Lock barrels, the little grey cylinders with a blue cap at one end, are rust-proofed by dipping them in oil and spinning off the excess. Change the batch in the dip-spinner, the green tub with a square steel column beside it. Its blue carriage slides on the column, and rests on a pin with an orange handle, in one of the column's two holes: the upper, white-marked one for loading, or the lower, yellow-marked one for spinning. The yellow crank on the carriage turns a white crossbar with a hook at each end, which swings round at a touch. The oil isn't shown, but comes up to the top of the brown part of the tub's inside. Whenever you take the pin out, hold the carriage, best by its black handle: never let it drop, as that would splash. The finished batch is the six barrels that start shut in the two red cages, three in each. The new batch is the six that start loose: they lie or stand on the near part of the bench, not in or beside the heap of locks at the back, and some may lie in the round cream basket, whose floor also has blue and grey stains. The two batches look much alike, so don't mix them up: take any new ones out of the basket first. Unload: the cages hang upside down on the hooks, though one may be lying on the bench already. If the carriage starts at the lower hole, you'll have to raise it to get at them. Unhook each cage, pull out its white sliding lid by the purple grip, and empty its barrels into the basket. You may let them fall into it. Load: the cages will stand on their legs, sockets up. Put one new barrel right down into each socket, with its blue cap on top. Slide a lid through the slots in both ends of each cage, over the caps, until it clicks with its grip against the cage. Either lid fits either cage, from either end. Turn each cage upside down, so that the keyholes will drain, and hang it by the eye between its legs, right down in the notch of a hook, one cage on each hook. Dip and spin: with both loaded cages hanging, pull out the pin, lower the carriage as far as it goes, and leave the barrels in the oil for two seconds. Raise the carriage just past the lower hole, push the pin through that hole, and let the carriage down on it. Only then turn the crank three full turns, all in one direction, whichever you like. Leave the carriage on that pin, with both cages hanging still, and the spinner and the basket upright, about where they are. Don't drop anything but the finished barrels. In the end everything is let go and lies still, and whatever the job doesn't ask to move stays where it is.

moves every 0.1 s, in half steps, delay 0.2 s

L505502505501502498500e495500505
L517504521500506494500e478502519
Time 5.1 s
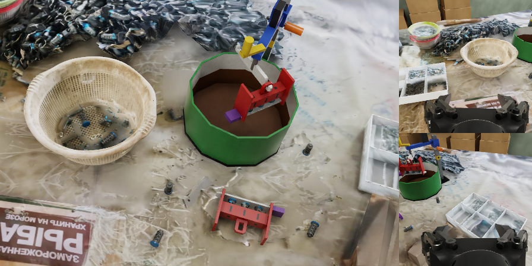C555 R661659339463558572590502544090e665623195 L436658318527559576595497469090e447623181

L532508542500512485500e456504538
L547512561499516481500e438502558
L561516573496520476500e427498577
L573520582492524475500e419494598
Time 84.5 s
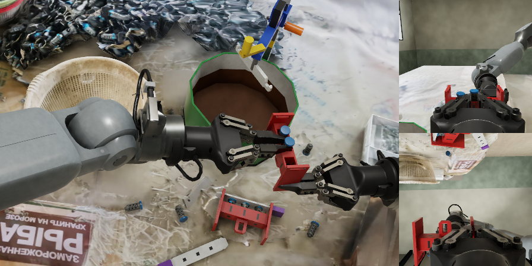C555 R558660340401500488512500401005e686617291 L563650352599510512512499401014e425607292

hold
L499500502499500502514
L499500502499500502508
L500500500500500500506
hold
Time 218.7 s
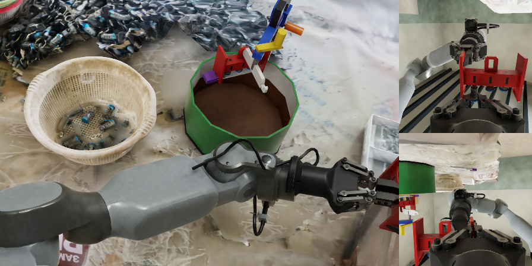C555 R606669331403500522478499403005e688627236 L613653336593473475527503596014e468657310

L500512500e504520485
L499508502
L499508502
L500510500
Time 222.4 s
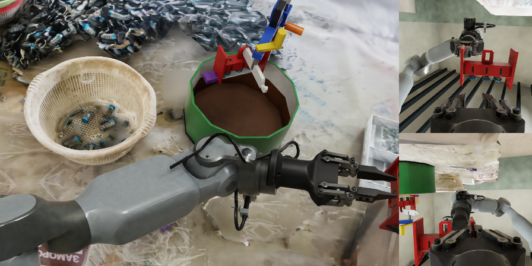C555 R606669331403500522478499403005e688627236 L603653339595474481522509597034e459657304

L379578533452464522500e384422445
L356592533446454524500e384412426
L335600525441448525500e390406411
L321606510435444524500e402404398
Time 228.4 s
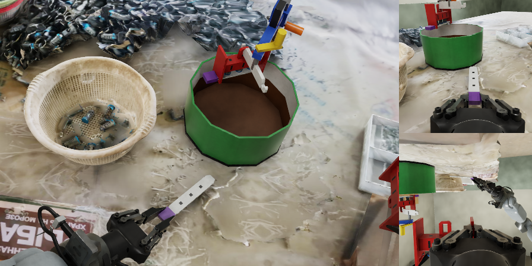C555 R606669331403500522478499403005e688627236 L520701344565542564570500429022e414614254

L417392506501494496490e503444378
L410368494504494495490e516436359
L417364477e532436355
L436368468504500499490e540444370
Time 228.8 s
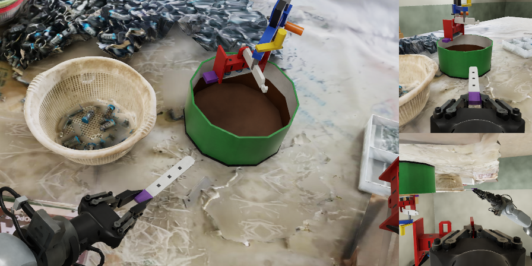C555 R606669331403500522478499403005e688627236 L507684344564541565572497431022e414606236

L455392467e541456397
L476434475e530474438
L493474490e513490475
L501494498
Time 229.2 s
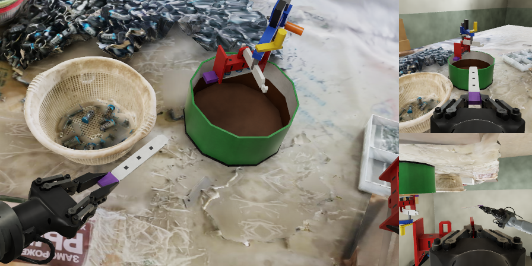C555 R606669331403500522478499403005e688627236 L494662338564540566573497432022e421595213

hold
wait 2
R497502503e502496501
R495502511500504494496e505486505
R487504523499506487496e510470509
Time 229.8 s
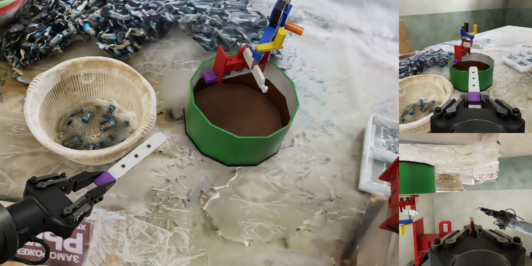C555 R606670331403500522478499403005e688627236 L494660337564539566573497431022e422594210

R477504531499506481496e514456518
R465508536500506477496e517446528
R452506537503506476496e517442536
R439508533505504476496e517442544
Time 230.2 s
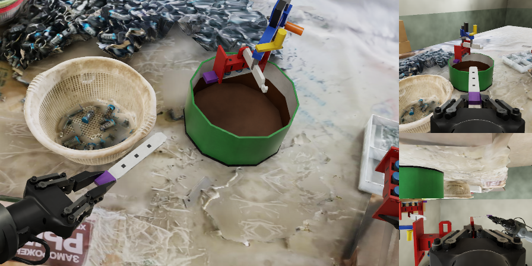C555 R604671337405510528472502404005e690621238 L494660337564539566573497431022e422594210

R426506527508504479496e514446554
R416502520509502482496e511454559
R408498510510498486496e508464562
R407492505511498491496e506476562
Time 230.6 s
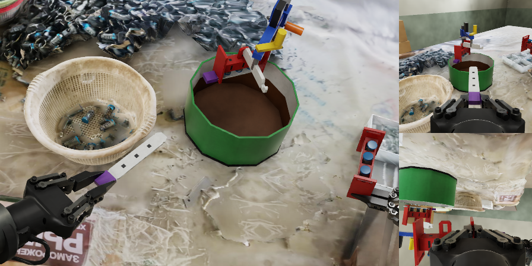C555 R593672346410524536466512407005e693611247 L494660337564539566573497431022e422594210

R411488498512498495496e503484557
R419484492511498499496e501492548
R437488489506498500496e500496537
R459492491e500498523
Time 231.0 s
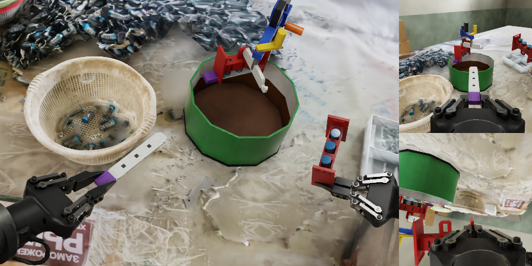C555 R577670349412526539466522409005e694606257 L494660337564539566573497431022e422594210

R481496493e499500510
R495498496
hold
hold
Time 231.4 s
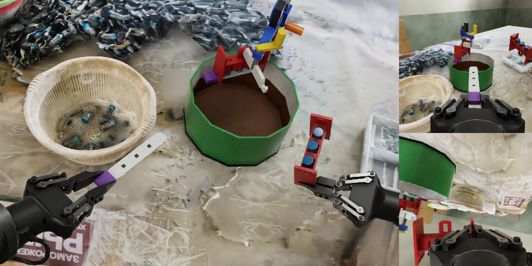C555 R570669348412525539467524409005e694605261 L494660337564539566573497431022e422594210

hold
R495502503e499502510
R480508513502500501496e497506532
R458518526502502501496e495514563
R433526531501502502496e487526590
R408528531501502504496e478544610
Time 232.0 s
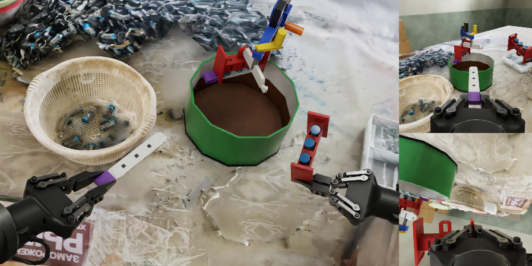C555 R568669351412525541465525410005e693607266 L494660337564539566573497431022e422594210

R386528529502504509496e465564619
R367520523502506515496e450588619
R355514514498510522496e436608609
R355504507495514526496e425624591
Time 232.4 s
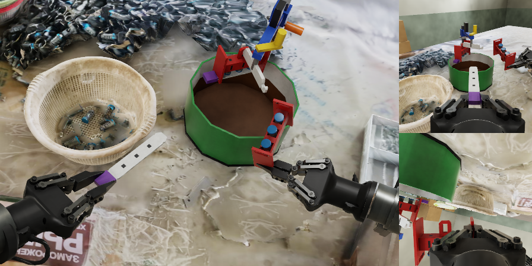C555 R551674359414520546459526413005e688616285 L494660337564539566573497431022e422594210

R363498501492518529496e417632568
R381488502490520530496e413630544
R403488498486520527496e415620522
R427486501487520523496e426602506
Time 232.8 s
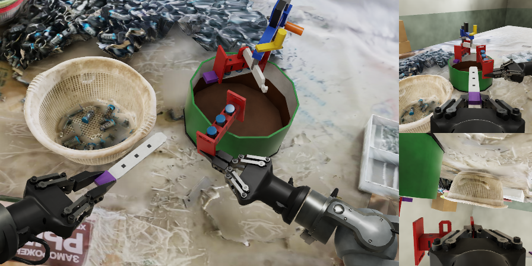C555 R527674364419508558444516419005e675638301 L494660337564539566573497431022e422594210

R448490500491516518496e438580497
R469494500492510512496e460550495
R486498498496504505496e482522497
R494500498
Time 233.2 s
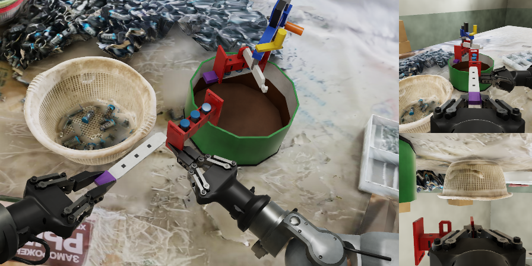C555 R515672365427501568432501427005e662655303 L494660337564539566573497431022e422594210

hold
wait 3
L503500503
L507500506501500502490
L508498508
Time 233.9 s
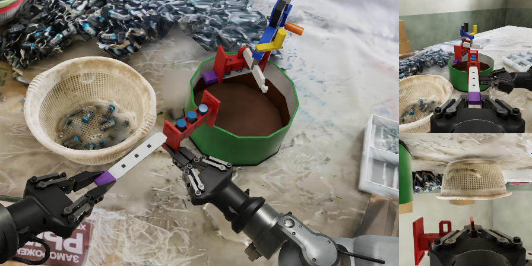C555 R513672365427501569431500427005e660658302 L494660337564539566573497431022e422594210

L511498505
L509500507
L505500504
L505500505
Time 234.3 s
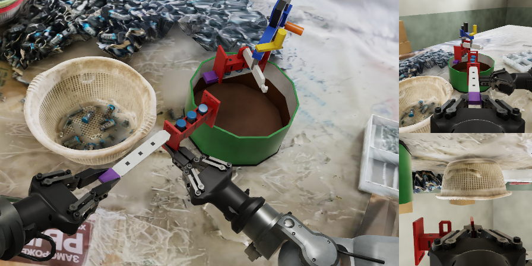C555 R513672365427501569431500427005e660658302 L496660339563540566573498431022e421595212

L505500505
L505498505
L503498503
L503498503
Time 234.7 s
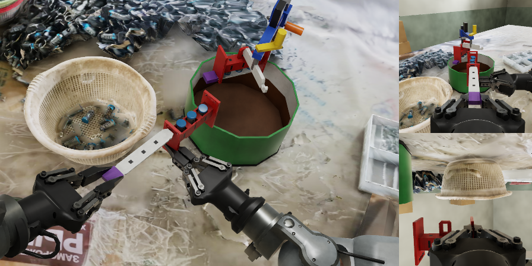C555 R513672365427501569431500427005e660658302 L497660340564540566573498431022e421596213

L503500503
L503498503
L503498503
L505500505
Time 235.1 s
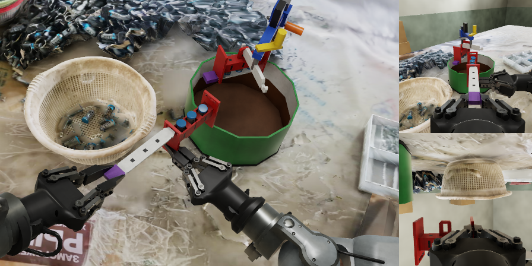C555 R513672365427501569431500427005e660658302 L497660340564540566573498431022e420596214

L506502508
L506502508
L505502505
hold
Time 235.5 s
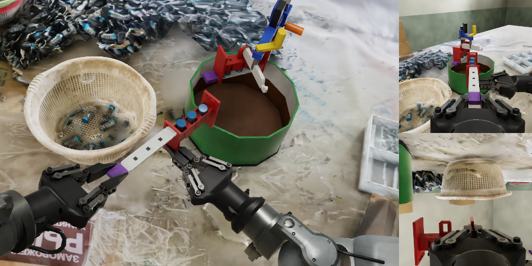C555 R514672365427501569431500427005e660658302 L498660341564540566573498431022e420597215

hold
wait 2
R497498495 L508500508
R492498492 L515500514502500501490
R489498489 L516498517
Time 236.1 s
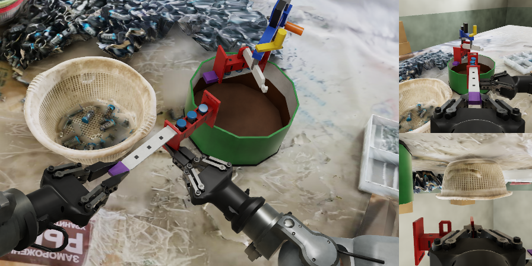C555 R514672365427501569431500427005e660658302 L499660342563540566573498432022e419597217

R489500489 L515500514
R493500490 L513500514
R493498490 L511500511
R494498492 L508498508
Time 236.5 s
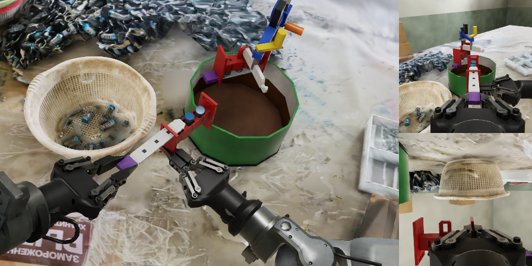C555 R512672364427501569431500427005e659659303 L502660345563539567573499432022e417599221

R494498492 L508498508
R493500494 L507500510
R493500494 L507500510
R495500495 L506500508
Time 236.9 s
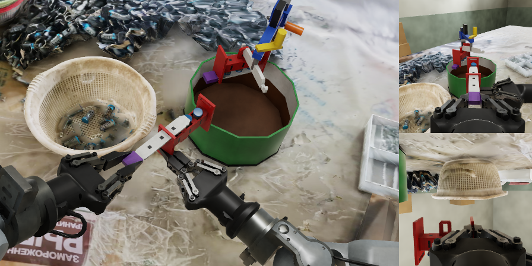C555 R511672362427501569431500427005e658660303 L504660347563539567573499431022e416601224

R495500495 L506500508
R495500495 L506500508
R495498495 L507498506
R495498495 L507498506
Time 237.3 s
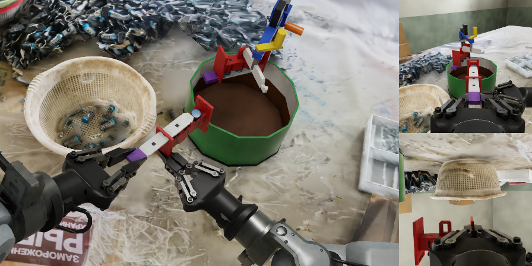C555 R510672362427501569431500427005e658660303 L505660349563539567573499431022e416602226

R496498493 L507498506
R496500493 L507500506
R495500495 L506500508501500502490
R495500495 L506500508
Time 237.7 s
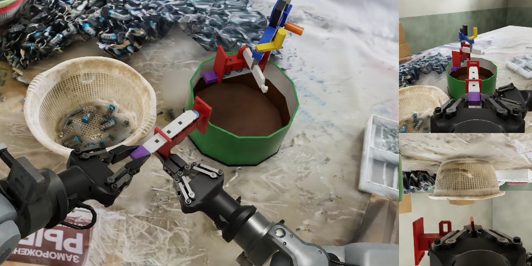C555 R510672361427501569431500427005e657661303 L506660350563539567573499431022e415603228

R495500495 L507498506
R495500495 L505500504
hold
hold
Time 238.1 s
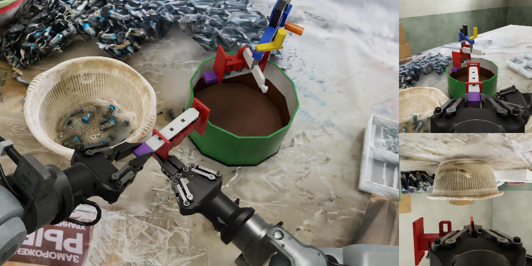C555 R509672360427501569431500427005e657661303 L507660352563540567573500432022e415603230

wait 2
L501500502
L503500505502500501490
L504498507
L505500505
L505500505
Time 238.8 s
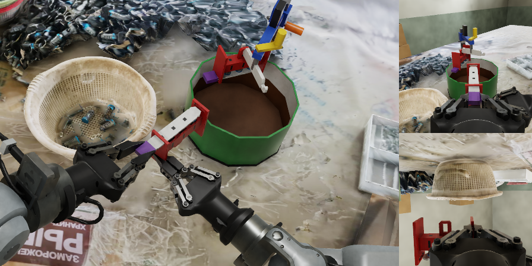C555 R509672360427501569431500427005e656661303 L508660352563539567573501431022e414604232

L505500505
L506498508
L506498508
L506498508
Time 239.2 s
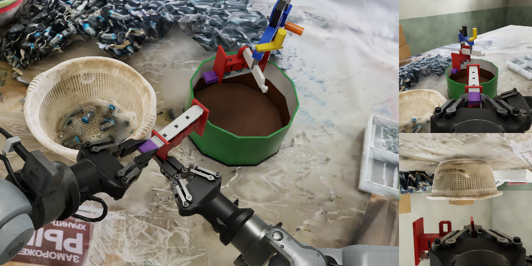C555 R509672360427501569431500427005e656661303 L509660353563539567573501431022e414605233

L504500507
L504500507
L506500508
L506498508
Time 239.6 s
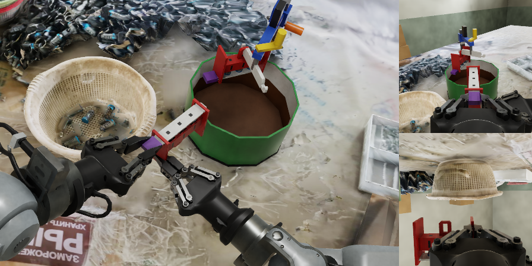C555 R509672360427501569431500427005e656661303 L511660355563539567573501431022e414606236

L504498507
L503498505
hold
hold
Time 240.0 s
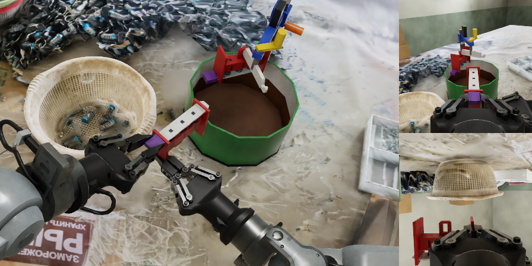C555 R509672360428501569431500428005e656661303 L512660356563539567573501431022e414606237

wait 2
L499498502500500500514
L499498502500500500511
L499498502502500501509
L505500497
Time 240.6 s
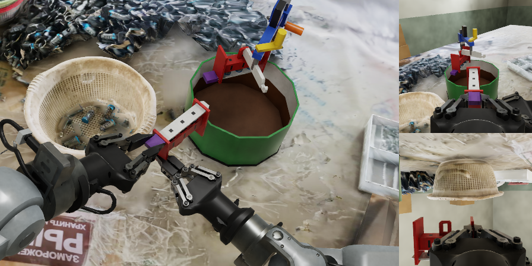C555 R509672360428501569431500428005e656661303 L511660356562540567573501432026e414606238

L505500497
L505500495
L505500495
L501490490
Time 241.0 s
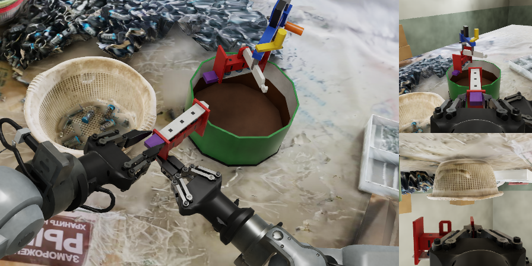C555 R509672360428501569431500428005e656661303 L511660357562539568573502432031e414606237

L496480484
L492474483
R505502505 L490476483
R506502508 L486478484
R504502507 L488478484
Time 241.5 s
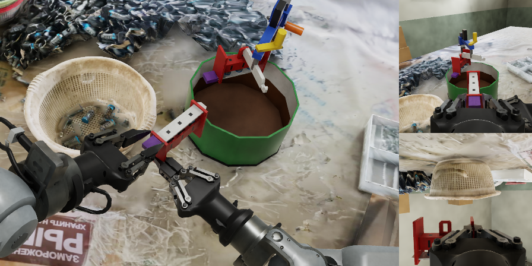C555 R508672359427501568432499427005e656662303 L510656354563539568573502431031e414605234

R505500505 L487478486
R505500505 L491486489
R505500505 L495494495
R505500505 L499502496
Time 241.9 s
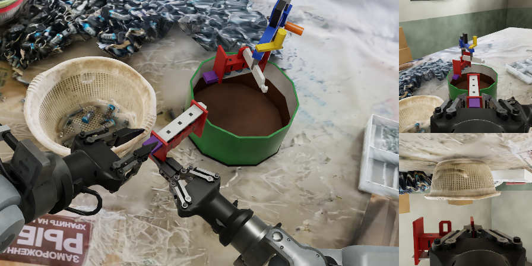C555 R508672359427501568432500427005e656662303 L508652352563539568573502431031e415603228

R505500505 L499502498
R503500505 L499502498
L499502498
L499502498
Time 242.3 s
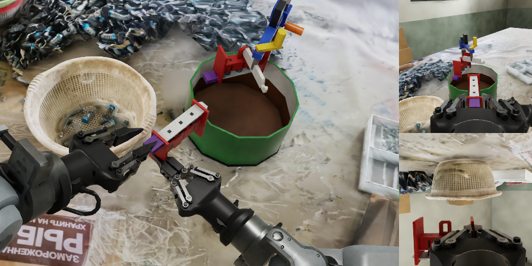C555 R508672359427501568432500427005e657661303 L507651351563539568573502431031e415603227

L499502498
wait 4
R510494501495500503496e511492499
R535476499486498513496e540470492
R567444498476494527496e571438482
R593420501472496534496e593414470
R602404506474500532496e592406461
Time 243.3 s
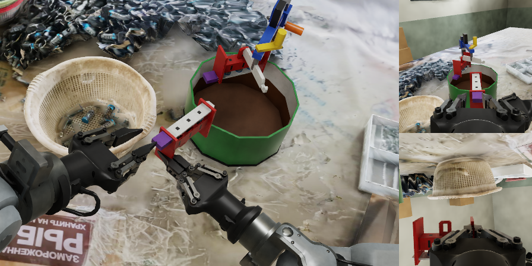C555 R513669359426501567433488427005e661657301 L507651351563539568573502431031e415603227

R591406502482502528496e575414461
R564430501490504520496e550440470
R529472500496502507496e523472486
R505494495
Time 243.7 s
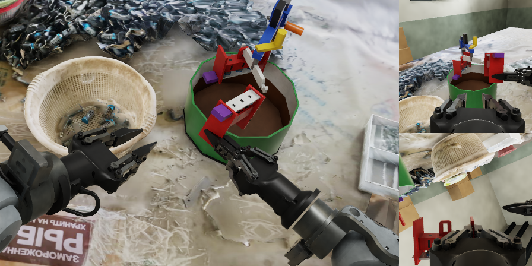C555 R530652360427495568439461431005e676642296 L507651351563539568573502431031e415603227

R499498496
R497498495
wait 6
R500500500466496532496
R500500500430494564496
R501502502419494573496
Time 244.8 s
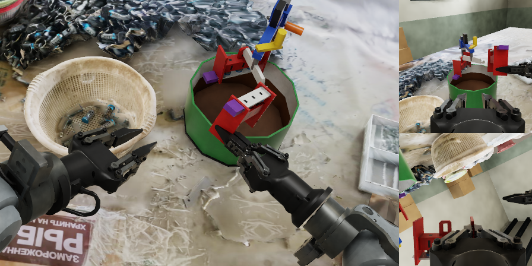C555 R532649360427495568442453434005e678640294 L507651351563539568573502431031e415603227

R500502500419494573496e496542462
R501502502419494573496e494550453
R503504503419496575496
R503502503419496575496
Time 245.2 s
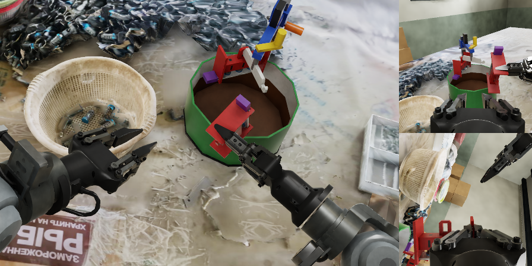C555 R532649360426495567484405475005e678645289 L507651351563539568573502431031e415603227

R502502501417494574496
R504500501419494575496
R502498501419494575496
R502502501417494574496
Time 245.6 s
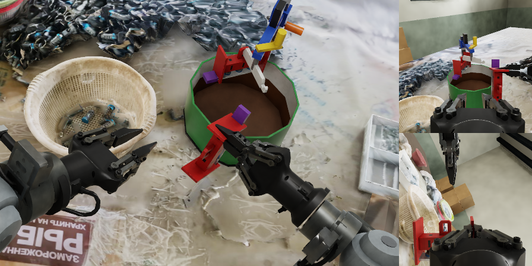C555 R532650360425495566536413534005e676653281 L507651351563539568573502431031e415603227

R502498501419496575496
R502498501455498543496
R502498501489500511496
hold
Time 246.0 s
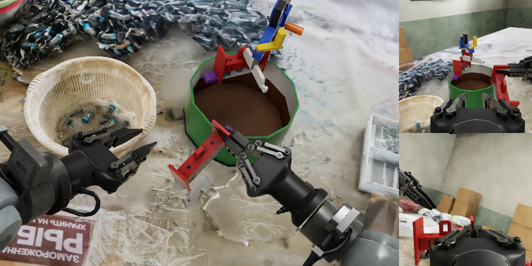C555 R532650360425494566565470570005e673659275 L507651351563539568573502431031e415603227

hold
hold
R509504513497504503496e503496505
R540512551491516510496e509482521
R586528601485534517496e514466539
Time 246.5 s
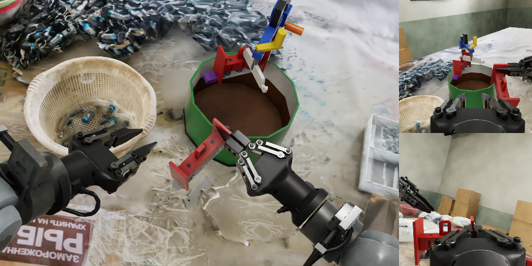C555 R532649360426494567566475571005e673659275 L507651351563539568573502431031e415603227

R632548636482548520496e520454549
R662562641481556517496e520448547
R664560618483552510496e518452538
R616538574490536506496e513466522
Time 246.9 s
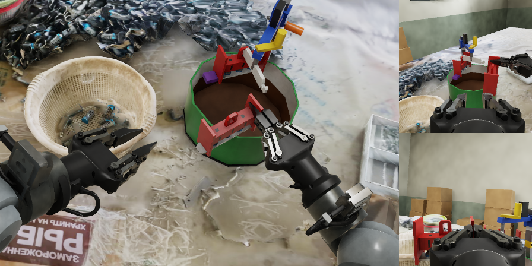C555 R553656381448494585585493552005e676654281 L507651351563539568573502431031e415603227

R552514531498516501496e506484510
R509504507
hold
hold
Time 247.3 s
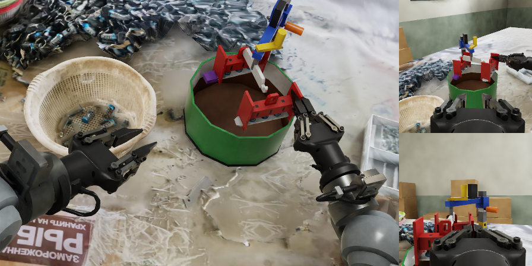C555 R571663393467498594594500533005e678648285 L507651351563539568573502431031e415603227

hold
R500504508
R498506514
R494506515
R492504512
R493506510498498501496
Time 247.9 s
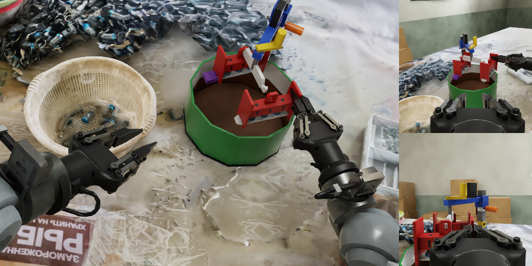C555 R572664395467498594594500533005e677648286 L507651351563539568573502431031e415603227

R495506511
R498500508
R496498507
R495498509
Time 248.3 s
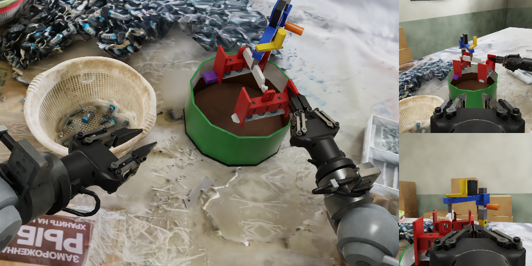C555 R571665397466499594594501534005e676649287 L507651351563539568573502431031e415603227

R495498509
R495498509
R495498509
R495498509
